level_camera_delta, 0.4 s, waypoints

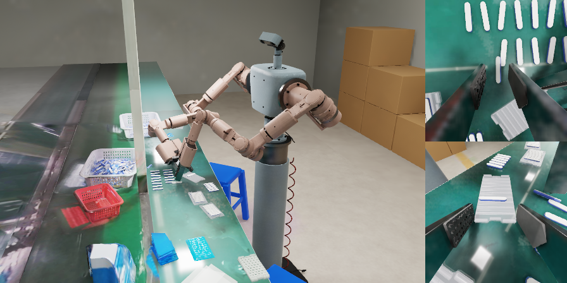R -139 833 1834, 55 61 -57, -71 -1 -70, 63. L -169 813 1727, -35 93 -5, -17 -1 99, 32. Camera 851, 0 34 94, 100 0 0

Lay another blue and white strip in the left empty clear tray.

R500500500500500500497 L501524499500500500501
